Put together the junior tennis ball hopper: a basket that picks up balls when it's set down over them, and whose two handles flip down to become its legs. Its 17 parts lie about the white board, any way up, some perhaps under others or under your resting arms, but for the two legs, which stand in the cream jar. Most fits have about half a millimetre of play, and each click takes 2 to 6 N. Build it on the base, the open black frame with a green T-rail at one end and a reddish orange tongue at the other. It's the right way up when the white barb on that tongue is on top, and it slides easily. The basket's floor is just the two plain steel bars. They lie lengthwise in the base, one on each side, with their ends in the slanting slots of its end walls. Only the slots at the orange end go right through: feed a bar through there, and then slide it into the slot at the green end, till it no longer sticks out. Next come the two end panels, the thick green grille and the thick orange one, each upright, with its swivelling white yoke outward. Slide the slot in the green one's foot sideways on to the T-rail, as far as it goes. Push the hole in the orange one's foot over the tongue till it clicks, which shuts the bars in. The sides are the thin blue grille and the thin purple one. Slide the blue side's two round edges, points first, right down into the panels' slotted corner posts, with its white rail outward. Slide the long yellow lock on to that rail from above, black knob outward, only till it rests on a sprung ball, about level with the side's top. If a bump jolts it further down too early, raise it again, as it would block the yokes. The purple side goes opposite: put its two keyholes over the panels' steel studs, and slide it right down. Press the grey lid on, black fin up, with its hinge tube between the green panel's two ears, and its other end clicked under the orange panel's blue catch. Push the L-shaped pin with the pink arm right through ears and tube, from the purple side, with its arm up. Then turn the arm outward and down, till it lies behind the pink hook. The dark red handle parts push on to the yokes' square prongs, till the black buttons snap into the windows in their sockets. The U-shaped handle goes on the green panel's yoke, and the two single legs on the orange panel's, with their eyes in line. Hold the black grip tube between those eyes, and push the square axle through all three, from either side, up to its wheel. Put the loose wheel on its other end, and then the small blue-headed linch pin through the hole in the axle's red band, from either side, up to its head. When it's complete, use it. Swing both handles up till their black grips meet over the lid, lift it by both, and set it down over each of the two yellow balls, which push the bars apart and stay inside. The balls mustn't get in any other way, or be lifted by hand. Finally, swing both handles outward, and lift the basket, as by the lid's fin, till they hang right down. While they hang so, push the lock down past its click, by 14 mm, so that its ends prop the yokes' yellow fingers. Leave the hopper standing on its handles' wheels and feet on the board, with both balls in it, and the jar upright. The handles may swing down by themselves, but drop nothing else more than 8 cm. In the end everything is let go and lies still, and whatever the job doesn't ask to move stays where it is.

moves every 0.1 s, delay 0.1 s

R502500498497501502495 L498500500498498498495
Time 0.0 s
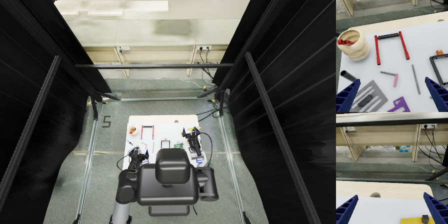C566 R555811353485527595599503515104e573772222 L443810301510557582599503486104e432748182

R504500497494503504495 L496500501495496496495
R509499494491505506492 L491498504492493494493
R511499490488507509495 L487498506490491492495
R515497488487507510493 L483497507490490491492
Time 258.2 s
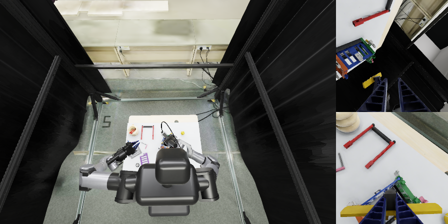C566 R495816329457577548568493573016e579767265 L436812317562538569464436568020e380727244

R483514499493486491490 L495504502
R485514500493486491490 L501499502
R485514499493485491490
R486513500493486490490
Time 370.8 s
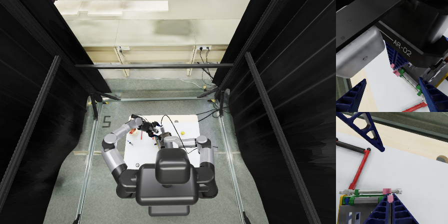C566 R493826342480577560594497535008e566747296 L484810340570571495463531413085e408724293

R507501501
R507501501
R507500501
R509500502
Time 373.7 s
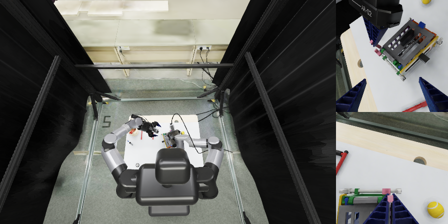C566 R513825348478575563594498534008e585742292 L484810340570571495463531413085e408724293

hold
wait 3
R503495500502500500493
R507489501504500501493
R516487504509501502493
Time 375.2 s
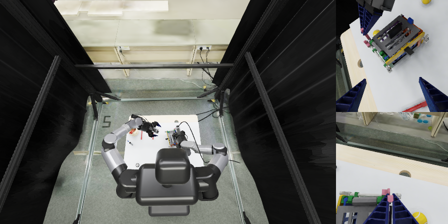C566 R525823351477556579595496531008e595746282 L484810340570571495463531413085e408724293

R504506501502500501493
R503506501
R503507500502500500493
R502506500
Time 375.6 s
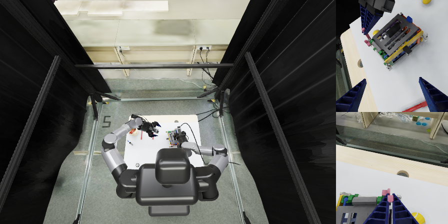C566 R526825352476553581595496530008e595748280 L484810340570571495463531413085e408724293

R501504500
hold
hold
hold
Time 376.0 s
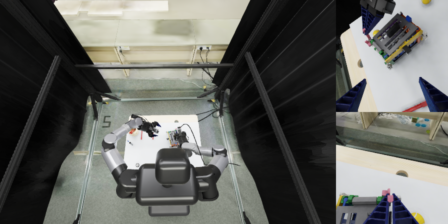C566 R527826352476553582595496530008e595749279 L484810340570571495463531413085e408724293

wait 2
R505500501498502499493
R511500503496505497493
R518498506495506496493
R519497508495505496494
R518496508496505496494
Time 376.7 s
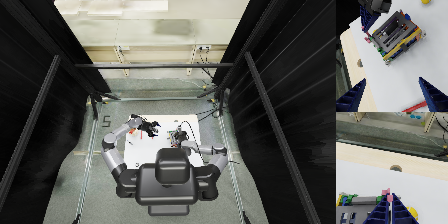C566 R532827352484559579597494525007e595747281 L484810340570571495463531413085e408724293

R514497506497504497494
R512497505498503498494
R511497505499503498494
R510498504499503498494
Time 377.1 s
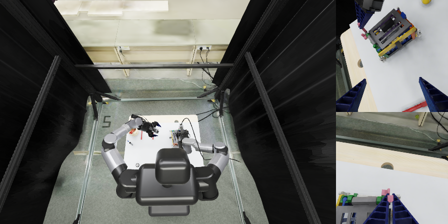C566 R536827354490564577598491520007e595744283 L484810340570571495463531413085e408724293

R509498504498503498494
R510498505498503497494
R511498505498503497494
R507499503
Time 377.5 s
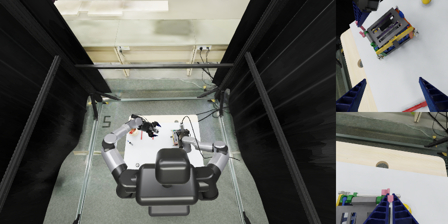C566 R539827355494566575598490517007e595743285 L484810340570571495463531413085e408724293

R505499502
R504499502
R504499502
R504499502
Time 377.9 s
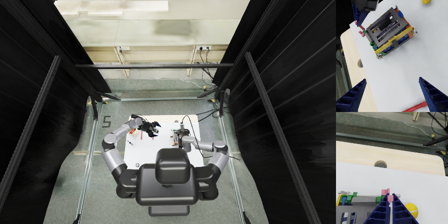C566 R540827355495567574598489516007e594743285 L484810340570571495463531413085e408724293

R504499502
R503499501
hold
hold
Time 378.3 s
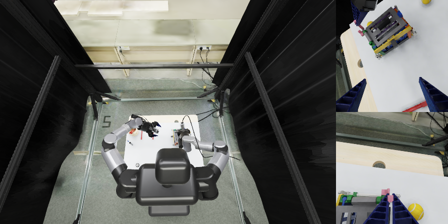C566 R541826356496567574598488516007e595742285 L484810340570571495463531413085e408724293

hold
hold
R499500500
R498500500
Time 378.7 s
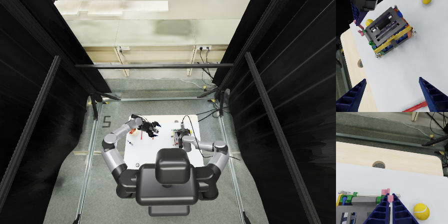C566 R541826356496567574598488516007e595742285 L484810340570571495463531413085e408724293

R496500500
R495500500
R494500499
R493501499
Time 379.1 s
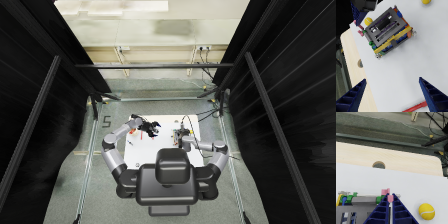C566 R540826356497567575598488515007e594743285 L484810340570571495463531413085e408724293

R492501498
R492501498
R491501498
R490501497
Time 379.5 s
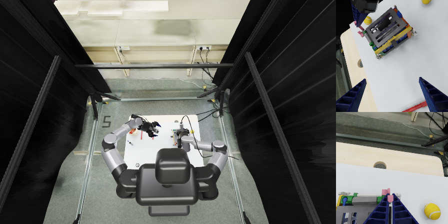C566 R539826356497566575598488515007e593743286 L484810340570571495463531413085e408724293

R490501497
R489501497
R490501497
R492501498
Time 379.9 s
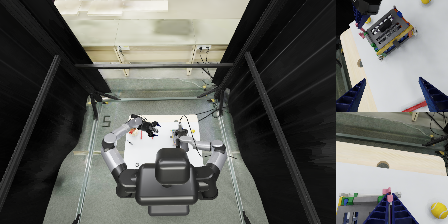C566 R536826355497566575598488515007e591744286 L484810340570571495463531413085e408724293

R491501498
R490501497
R490501497
R489501497
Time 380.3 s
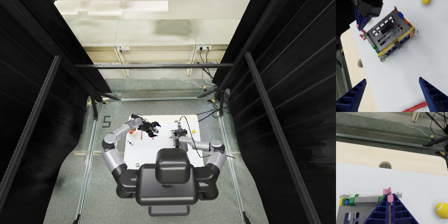C566 R534826355497566575598488515007e590745287 L484810340570571495463531413085e408724293

R490502497
R490502496
R490502496
R490502496
